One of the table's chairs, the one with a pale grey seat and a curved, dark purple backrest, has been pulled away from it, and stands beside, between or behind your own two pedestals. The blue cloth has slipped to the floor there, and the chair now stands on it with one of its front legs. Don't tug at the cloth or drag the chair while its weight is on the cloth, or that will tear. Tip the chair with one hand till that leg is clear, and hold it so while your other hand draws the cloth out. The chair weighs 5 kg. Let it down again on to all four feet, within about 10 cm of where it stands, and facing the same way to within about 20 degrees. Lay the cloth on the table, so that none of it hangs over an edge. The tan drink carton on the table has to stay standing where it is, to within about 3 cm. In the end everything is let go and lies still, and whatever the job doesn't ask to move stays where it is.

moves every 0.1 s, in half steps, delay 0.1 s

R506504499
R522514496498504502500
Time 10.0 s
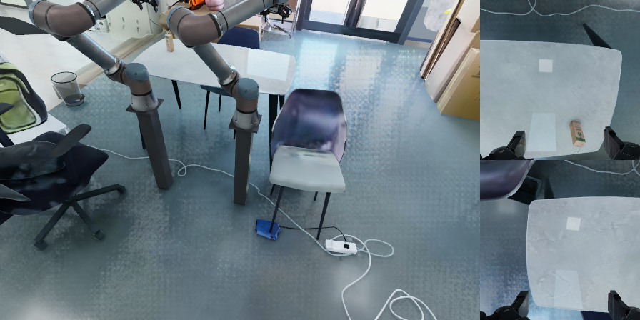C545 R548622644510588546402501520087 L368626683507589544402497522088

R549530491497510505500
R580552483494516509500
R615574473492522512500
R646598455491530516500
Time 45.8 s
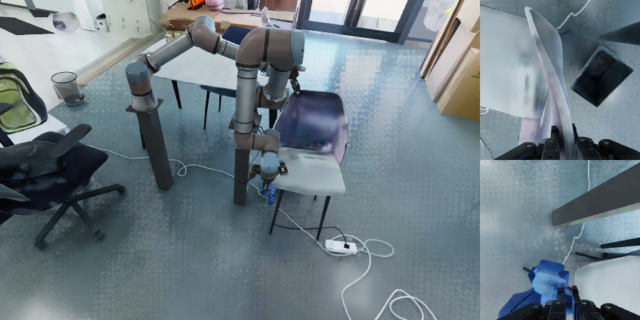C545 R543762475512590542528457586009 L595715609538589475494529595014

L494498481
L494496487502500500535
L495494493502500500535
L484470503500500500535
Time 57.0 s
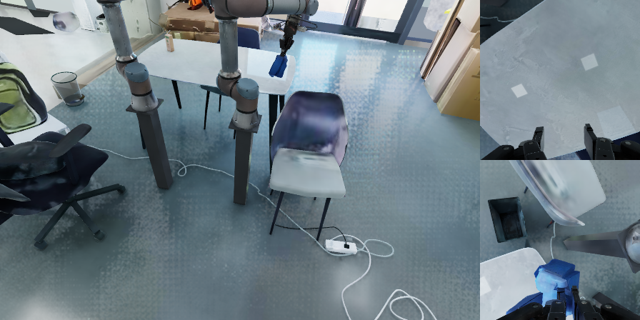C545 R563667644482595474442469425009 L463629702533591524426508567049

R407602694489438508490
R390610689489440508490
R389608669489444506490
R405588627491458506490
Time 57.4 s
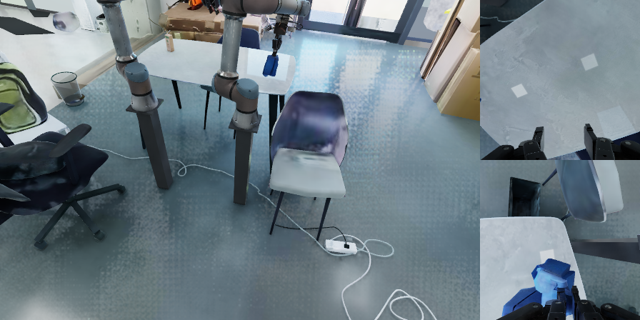C545 R553678666486593466464463414009 L463629702533591524426508567049

R434562583494472503490
R460540548496484503490
R480522524498492500490
R490512512
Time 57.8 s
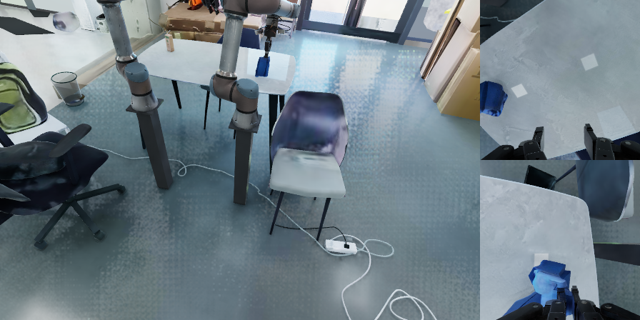C545 R545685676489592463475461411009 L463629702533591524426508567049

R497508505
R498506502
R500504502
hold
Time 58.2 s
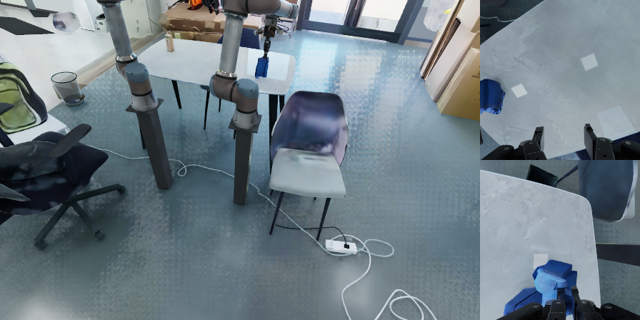C545 R544686677490592462475461411009 L463629702533591524426508567049

hold
hold
hold
R503510506
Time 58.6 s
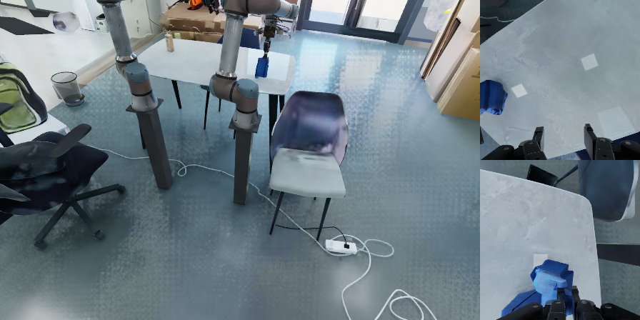C545 R544686677490592462475461411009 L463629702533591524426508567049

R504520511
R506528519
R506534523
R506528519
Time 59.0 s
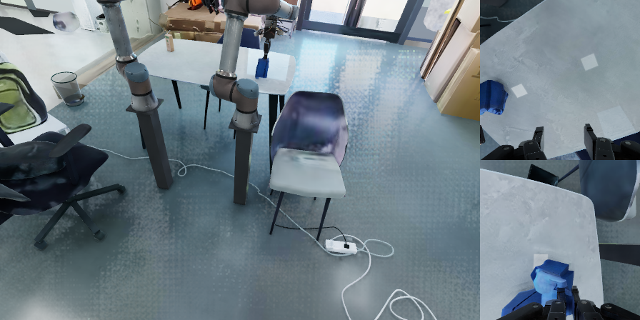C545 R545689678490592462475461411009 L463629702533591524426508567049

R506530521
R506532521
R507534525
R507536527
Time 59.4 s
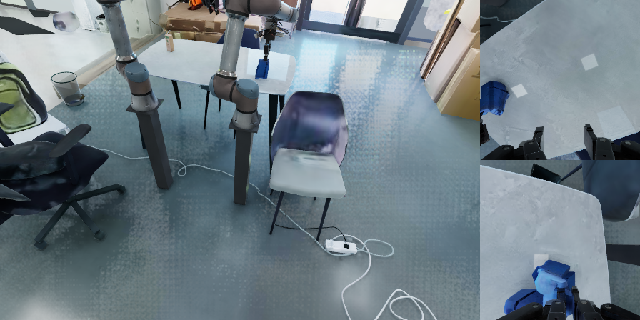C545 R546693681490592462475461411009 L463629702533591524426508567049

R505538528
R505538530
R505536526
R507534527
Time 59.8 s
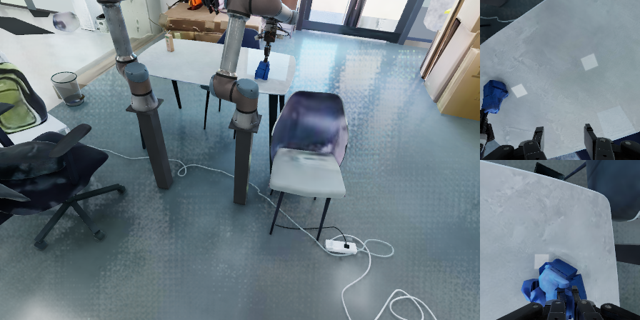C545 R547697684490592462475461411009 L463629702533591524426508567049

R507534529
R508534531
R508534533
R506534533
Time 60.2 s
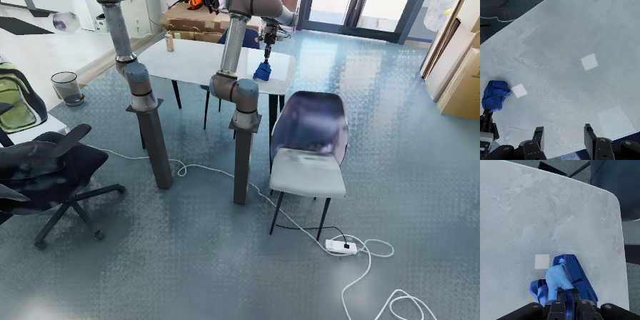C545 R548701688490592462475461411009 L463629702533591524426508567049

R506534535
R506534533
R508532535
R509530537
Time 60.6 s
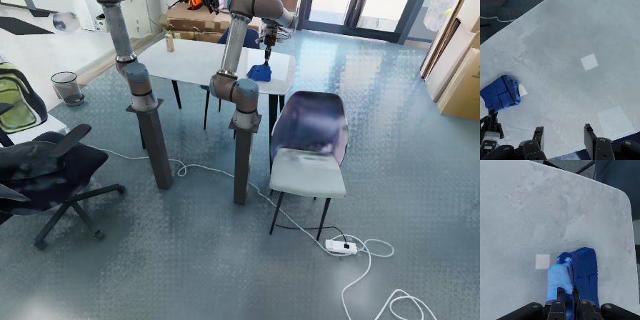C545 R549705692490592462475461411009 L463629702533591524426508567049

R509528539
R509528539
R509528539
R509528539
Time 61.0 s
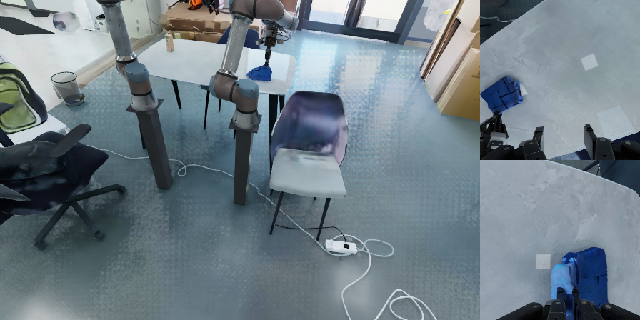C545 R550709696490592462475461411009 L463629702533591524426508567049

R508522533
R508520533
R508520535
R509520537
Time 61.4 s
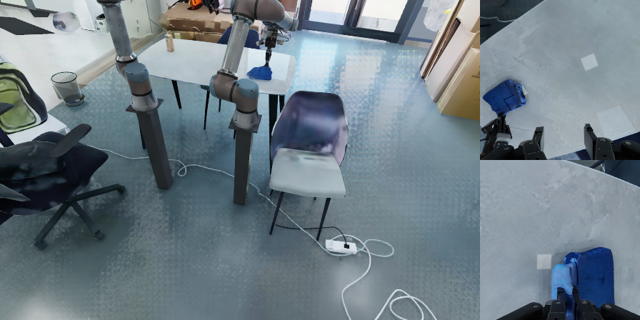C545 R551711701490592462475461411009 L463629702533591524426508567049

R509518537
R509518537
R509518539
R509516537
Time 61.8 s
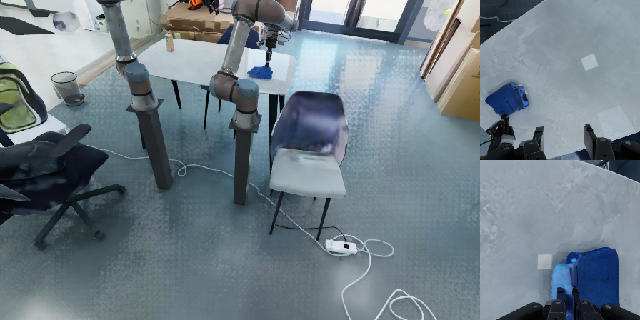C545 R553714705490592462475461411009 L463629702533591524426508567049

R506514533
R505512528
R504510522
R503502514500500502538
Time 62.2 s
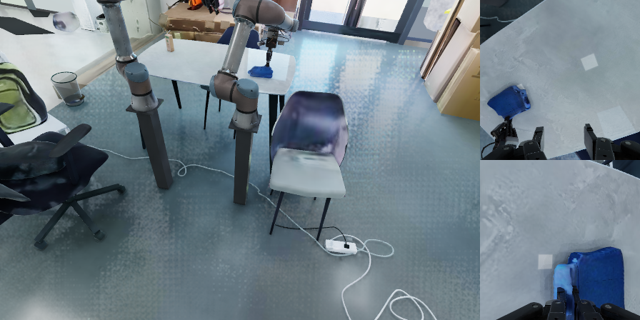C545 R554715709490592462475461411009 L463629702533591524426508567049

R499496508500500502538
R503468514500500502538
R504442520500500500538
R506414523500500500535
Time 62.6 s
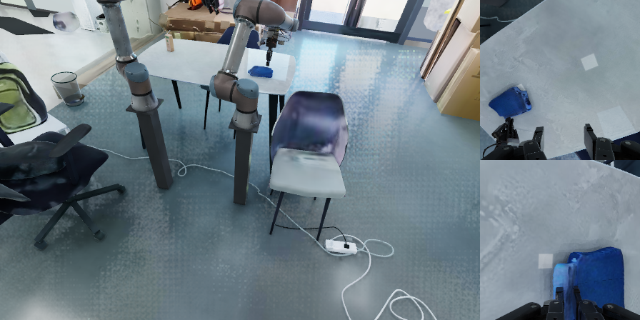C545 R554714711489592462475461411029 L463629702533591524426508567049

R507394525500500500519
R504412520
R503434514
R499458508
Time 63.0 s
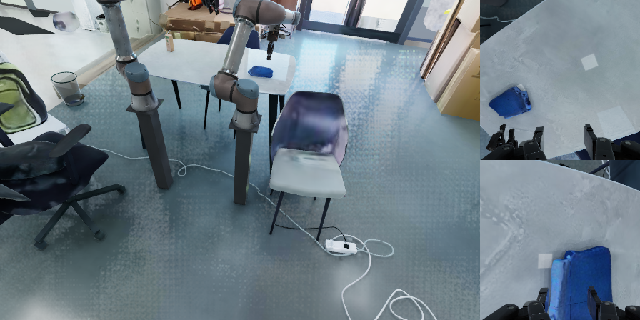C545 R555703714489592462475461412047 L463629702533591524426508567049

R499478504
R498486502
R498492500
R498494500
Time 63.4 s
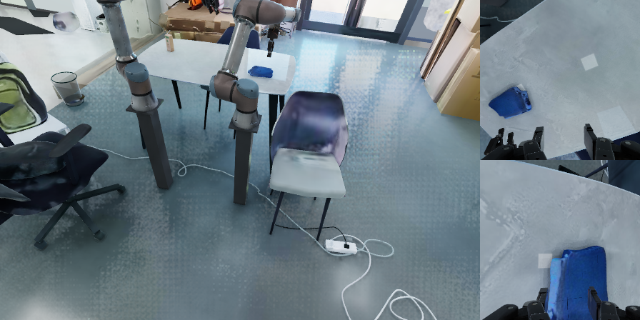C545 R555701714489592462475461411047 L463629702533591524426508567049

hold
hold
hold
hold
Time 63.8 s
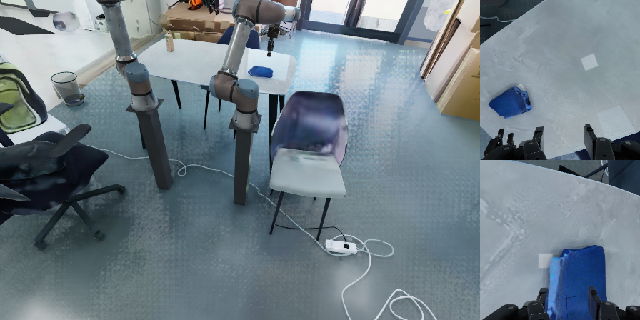C545 R555700714489592462475461411047 L463629702533591524426508567049

hold
hold
hold
hold
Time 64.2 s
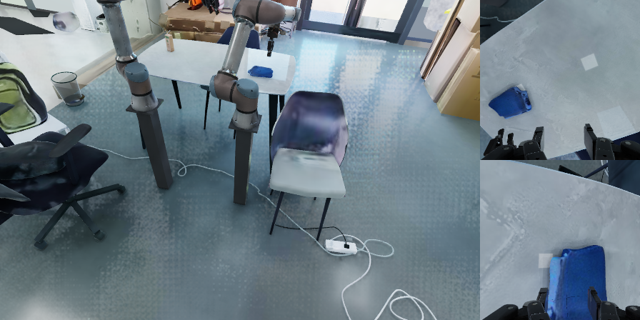C545 R555700714489592463475461411047 L463629702533591524426508567049

hold
hold
hold
hold
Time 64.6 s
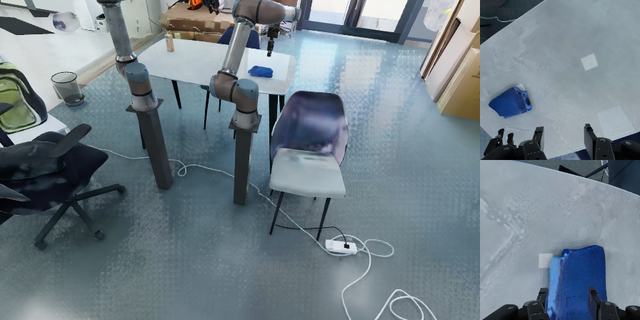C545 R555700714489592463475461411047 L463629702533591524426508567049

hold
hold
hold
hold
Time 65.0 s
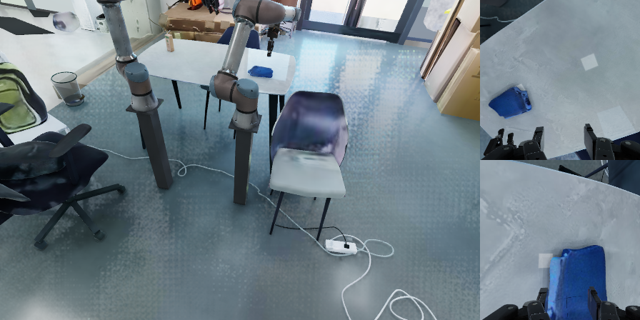C545 R555700714489592463475461411047 L463629702533591524426508567049

done
